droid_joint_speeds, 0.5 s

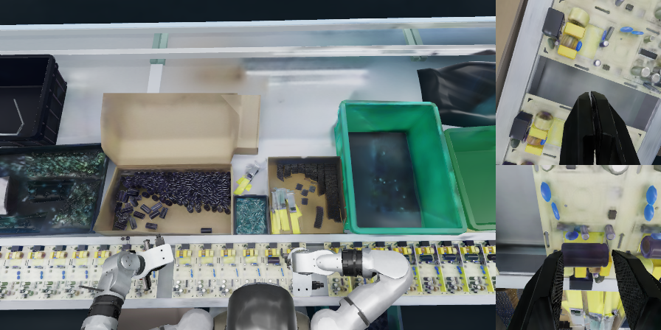R joints -90 -72 93 -48 -22 -3 69, 177 -112 77, 15 -1 -99, -3 100 -1, 35. L joints -72 123 -89 -20 -42 6 -59, 165 264 102, 10 -34 -94, -94 -33 2, 0. Camera 78 21 1006, 39 0 -92, -1 -100 -1

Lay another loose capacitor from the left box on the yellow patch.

[0.03, 0.02, 0.02, 0.01, -0.04, 0.04, -0.01, 0.65, 0.00, 0.00, 0.00, 0.00, 0.00, 0.00, 0.00, 1.00]
